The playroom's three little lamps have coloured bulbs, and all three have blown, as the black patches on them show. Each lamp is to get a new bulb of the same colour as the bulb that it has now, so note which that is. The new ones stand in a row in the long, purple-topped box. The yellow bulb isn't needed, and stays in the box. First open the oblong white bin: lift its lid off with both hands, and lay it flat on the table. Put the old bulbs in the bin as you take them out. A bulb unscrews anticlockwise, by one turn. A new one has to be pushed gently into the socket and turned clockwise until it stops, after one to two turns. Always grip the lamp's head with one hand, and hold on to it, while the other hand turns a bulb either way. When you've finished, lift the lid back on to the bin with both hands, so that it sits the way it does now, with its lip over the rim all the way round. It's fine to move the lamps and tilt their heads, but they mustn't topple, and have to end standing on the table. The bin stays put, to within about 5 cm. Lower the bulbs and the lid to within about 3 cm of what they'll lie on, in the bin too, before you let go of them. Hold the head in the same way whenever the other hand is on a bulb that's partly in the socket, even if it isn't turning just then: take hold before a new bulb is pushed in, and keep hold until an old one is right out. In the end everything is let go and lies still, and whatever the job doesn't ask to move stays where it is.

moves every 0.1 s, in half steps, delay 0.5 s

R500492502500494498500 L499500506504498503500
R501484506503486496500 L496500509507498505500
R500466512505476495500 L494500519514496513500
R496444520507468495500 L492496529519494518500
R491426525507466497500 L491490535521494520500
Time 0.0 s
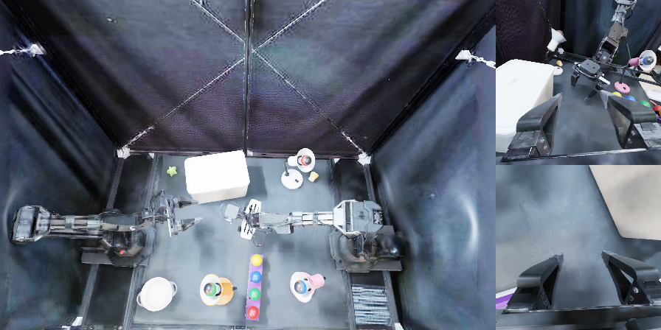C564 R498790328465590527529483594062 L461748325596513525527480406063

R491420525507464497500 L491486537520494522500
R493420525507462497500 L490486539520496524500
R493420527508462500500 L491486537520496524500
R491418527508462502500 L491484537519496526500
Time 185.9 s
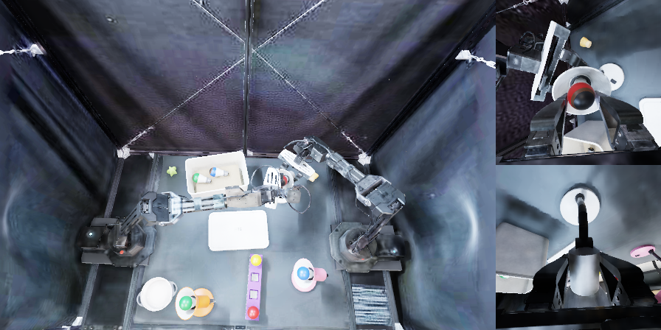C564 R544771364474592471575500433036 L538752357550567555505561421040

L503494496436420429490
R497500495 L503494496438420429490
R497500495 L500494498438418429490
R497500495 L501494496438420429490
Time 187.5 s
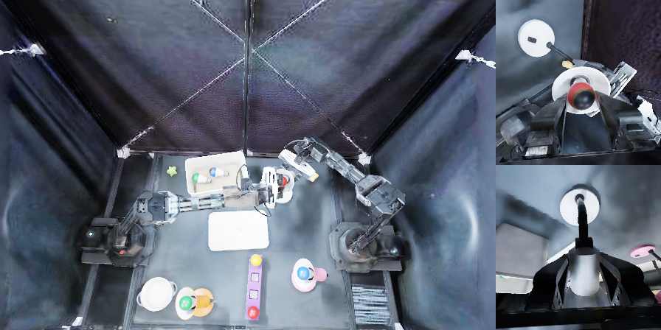C564 R544771365474592471575500433036 L538752356551567554497438579040

L493492493
L495492493
L495494495
L495494495
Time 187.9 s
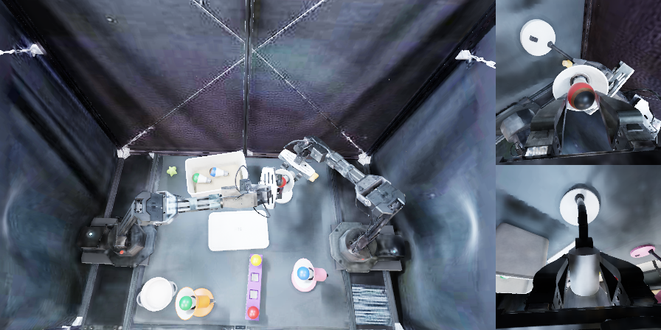C564 R544771364474592471575500433036 L537751355551567554496439579040

L495494495
L496494497
hold
hold
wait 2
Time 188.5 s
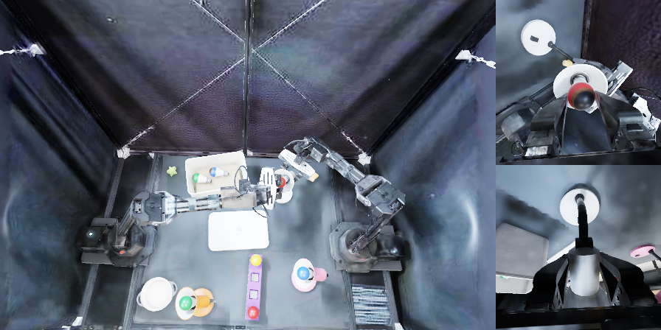C564 R544771364474592471575500433036 L537750355551567554496439579040

hold
L495494493
L488484488
L480474478
L473464470502502502490
L466462467499504504490
L459466468497504506490
L450476484494504509490
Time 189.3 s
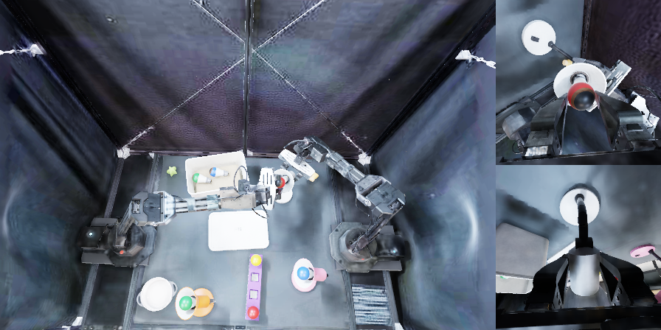C564 R544771364474592470575500433036 L536749354551567554496439579040

L444484495491504513490
L442498513489504512490
L439506529489502512490
L439516541489502512490
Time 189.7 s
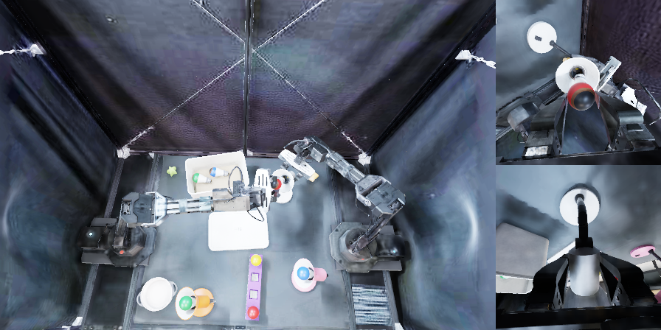C564 R544771364474592470575500433036 L531742349551567554497439579040

L441520543489502512490
L443522540489504512490
L445524540489504512490
L445524540489502512490
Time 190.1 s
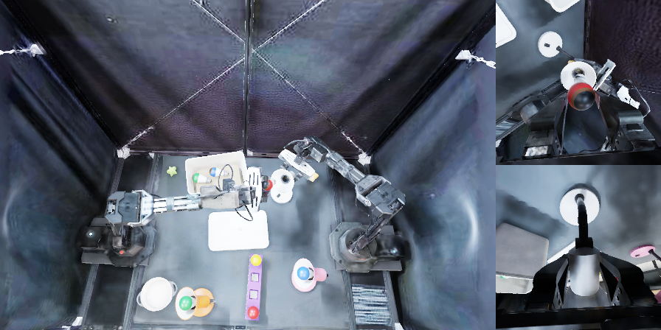C564 R544771364474592470575500433036 L521738348549572549503442582040

L445524542488502512490
L445526540488502512490
L445526542488502512490
L445526540488502512490
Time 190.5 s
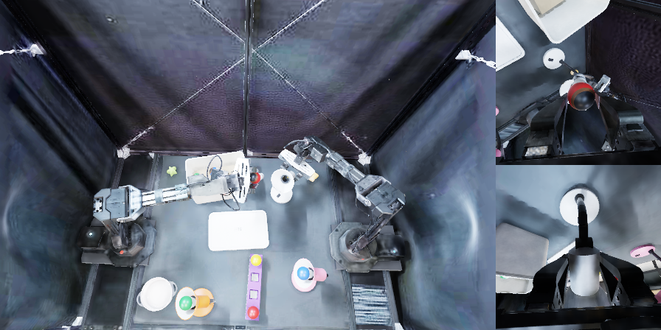C564 R544771364474592470575500433036 L510738354545578544508447584040

L445528540488504512490
L445528540488504512490
L445528540488502512490
L447528541488502512490
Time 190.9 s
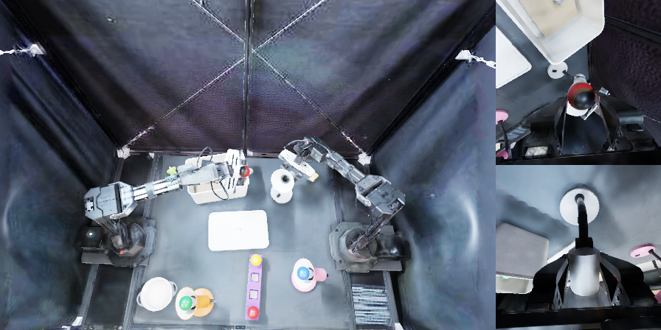C564 R544771364474592470575500433036 L500740361542582539513452587040

L452528536488502512490
L464526526490502508490
L471524521491502506490
L476520520491502506490
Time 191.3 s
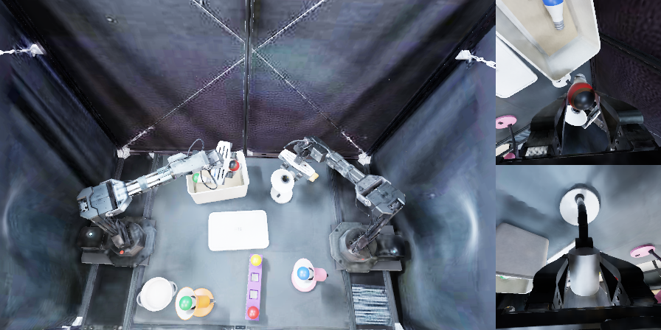C564 R544771364474592470575500433036 L490742368538586533518458589040

L478522518491502506490
L480520519493500507490
L487520516495500505490
L494518511495500503490
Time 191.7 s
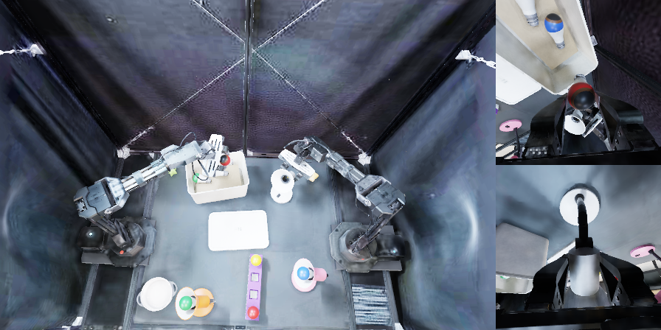C564 R544771364474592470575500433036 L482743374534589529521463590040

L494518509495500503490
L490518510495500505490
L487518514493500505490
L489518512493502505490
